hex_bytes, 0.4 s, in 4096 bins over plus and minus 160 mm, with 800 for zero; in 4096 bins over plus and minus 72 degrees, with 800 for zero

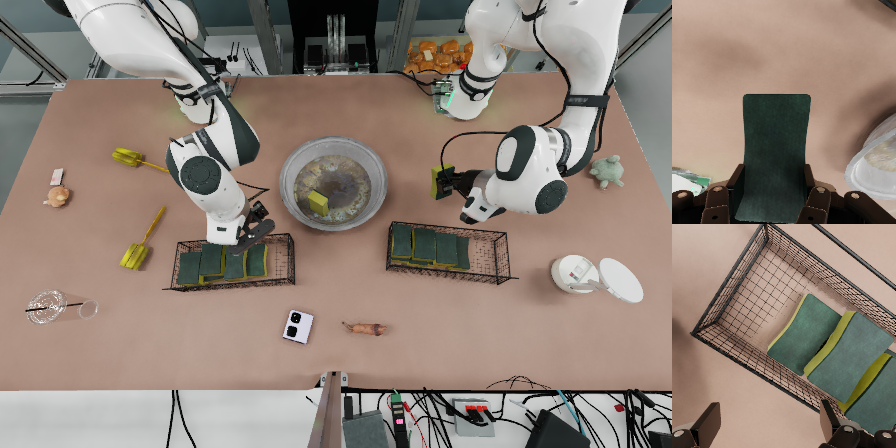R -268 779 260, -6 100 2, -77 -3 -64, 83. L 331 775 427, -23 79 57, -94 -3 -35, 50. Camera 931, -1 94 34, 100 1 0

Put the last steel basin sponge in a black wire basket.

8BC4727BD7096054ED10FC857AE5AB872AA694FE68
